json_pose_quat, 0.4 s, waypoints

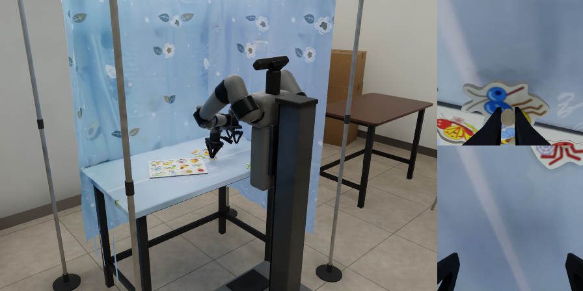R 514 -269 81, 0 0 -100, 94 -33 0, 88. L 464 -66 44, 5 15 -99, -98 19 -2, 11. Camera -1060 1173 820, 72 -61 -34, -65 -76 0
{"right": {"position": [0.514, -0.269, 0.081], "rotation": [0.000, 0.815, 0.579, -0.001], "gripper": 0.088}, "left": {"position": [0.464, -0.066, 0.044], "rotation": [0.067, -0.633, 0.770, 0.044], "gripper": 0.011}}

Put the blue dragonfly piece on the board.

{"right": {"position": [0.512, -0.269, 0.079], "rotation": [0.004, 0.815, 0.579, -0.001], "gripper": 0.090}, "left": {"position": [0.523, 0.091, 0.058], "rotation": [0.070, -0.597, 0.798, 0.052], "gripper": 0.005}}
